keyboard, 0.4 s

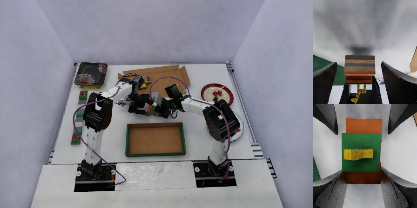R 25 919 494, -67 72 18, 23 -2 97, 48. L -45 919 510, 31 95 -8, 24 0 97, 76. Camera 953, 0 86 51, 100 -1 0

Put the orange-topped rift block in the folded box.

R> x44 L> r1 x41
